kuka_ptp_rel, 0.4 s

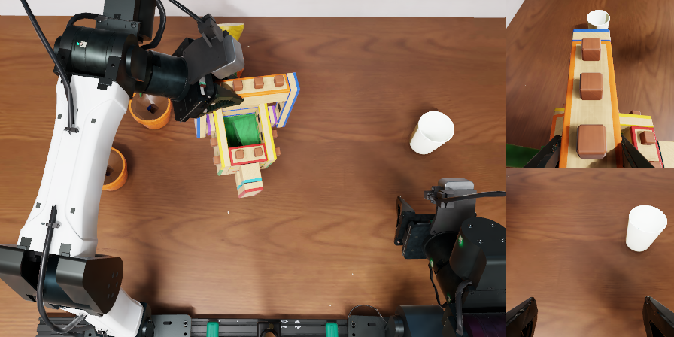R joints 3 25 37 -47 0 1, 207 -244 226, 82 3 -57, 3 -100 -1, 66. L joints -10 101 110 -75 49 58, 354 63 335, 16 -78 -60, -98 -20 1, 31. Camera 24 31 901, 34 0 -94, 0 -100 0

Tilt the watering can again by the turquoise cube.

R: PTP_REL {A1 0.46, A2 0.00, A3 0.00, A4 0.00, A5 0.38, A6 0.27}
R: GRIP(66.9)
L: PTP_REL {A1 1.30, A2 -2.48, A3 -7.96, A4 -1.11, A5 3.68, A6 8.44}
L: GRIP(0.0)
